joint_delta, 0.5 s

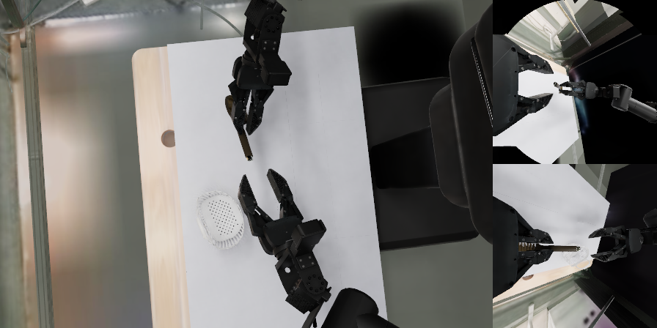R joints -12 -62 59 -103 -5 -7 21, 307 -105 147, 21 74 -64, 96 -3 29, 16. L joints 13 39 -28 -107 -9 -11 -36, 285 10 207, 27 -88 -40, -94 -14 -32, 54. Camera 308 35 1031, 0 -7 -100, -100 9 0

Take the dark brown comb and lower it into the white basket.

R456538504603527369571484 L481496488518494479488499
